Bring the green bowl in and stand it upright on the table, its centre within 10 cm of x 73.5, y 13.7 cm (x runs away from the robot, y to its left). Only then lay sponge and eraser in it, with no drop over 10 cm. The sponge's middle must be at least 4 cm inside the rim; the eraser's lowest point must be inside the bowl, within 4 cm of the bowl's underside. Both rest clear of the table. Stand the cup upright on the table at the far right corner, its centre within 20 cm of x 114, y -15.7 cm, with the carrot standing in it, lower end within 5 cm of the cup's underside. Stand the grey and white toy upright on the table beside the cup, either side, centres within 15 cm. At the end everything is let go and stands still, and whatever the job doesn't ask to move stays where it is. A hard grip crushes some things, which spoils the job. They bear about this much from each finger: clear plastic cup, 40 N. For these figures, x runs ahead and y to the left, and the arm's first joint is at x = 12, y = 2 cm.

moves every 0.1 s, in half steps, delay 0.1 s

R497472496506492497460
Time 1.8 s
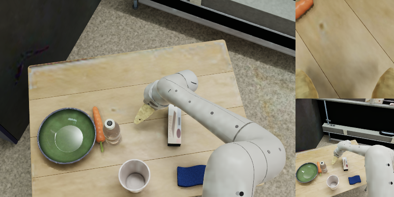C566 R496823385463591516456498410150e557707302

R492442491510482496460
R488424490513480496460
R487424486513482496460
R487426484513480496460
R487426482513480494460
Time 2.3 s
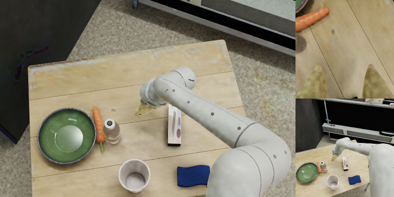C566 R493809382463591518470507405080e557699296

R484430478513480494474
R480428477513480496489
R482432475513480496500
R481432473513480494500
R479436469513480494500
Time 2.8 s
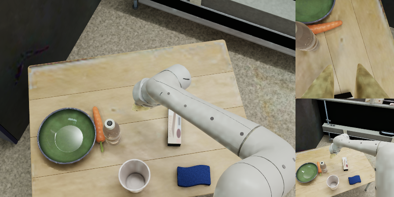C566 R487793376464591521489519402047e557688288

R474438468513480496500
R474442464513480496500
R471446460513480494500
R466452457513480494500
R464458453513480496500
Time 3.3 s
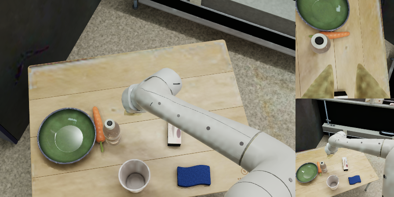C566 R480780366464590524508529405047e556679279

R461472450513480496500
R461482448513480496500
R459498448513480494500
R461510450513480494500
R459524450513478496500
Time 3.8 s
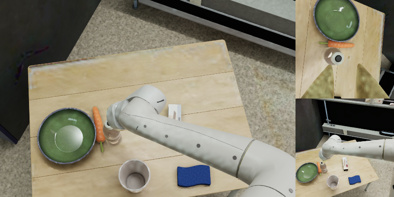C566 R470777353463589528526539412047e554672273

R459534452513478496500
R462544458511478494500
R461548462511478494500
R464554466511478494500
R466560465509478494500
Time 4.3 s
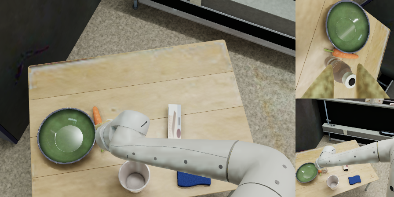C566 R461787343462587532544547423047e550672275

R466564469510478496500
R469566473510478496500
R481542481506486497500
R484538487504488497500
R484538491506488497500
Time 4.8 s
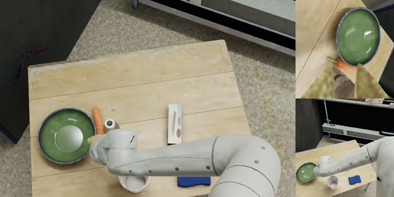C566 R455800338460585533557551436047e546676283

R484542487504488497500
R488530488504492497500
R488524492502494498500
R489522496502492498500
R491520497504492499500
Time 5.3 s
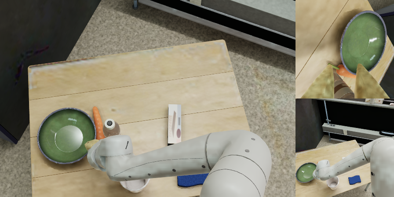C566 R453807337459585533563553442047e545681289

R493518497
R493516497500496500500
R496516499502496498500
R494514499
R491512497500496500500
